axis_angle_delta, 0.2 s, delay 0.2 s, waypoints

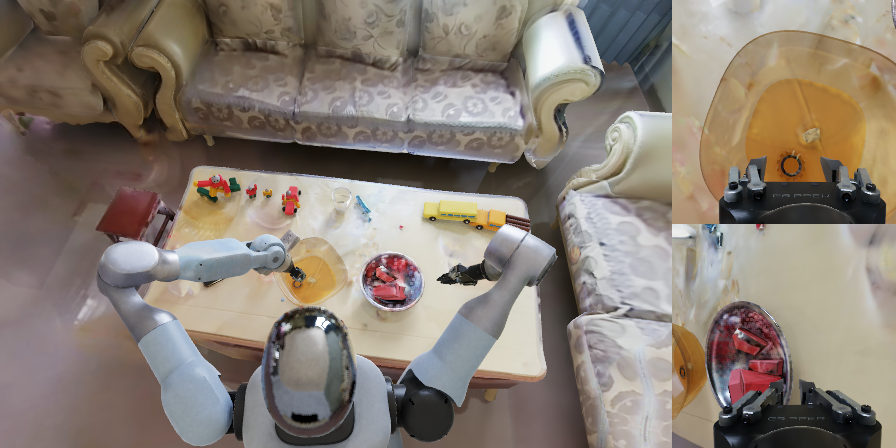R 417 -405 121, 17 58 -79, -22 -76 -61, 17. L 474 73 88, 21 -21 -96, -69 -73 0, 60. Camera -102 -27 1331, 53 -3 -85, -3 -100 1

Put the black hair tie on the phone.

right position: 0.0 -0.1 0.0; rotation: -0.58 -0.19 0.79 0.7; gripper: 1.8
left position: 0.3 0.3 -1.4; rotation: 0.35 -0.67 0.65 1.0; gripper: 6.0
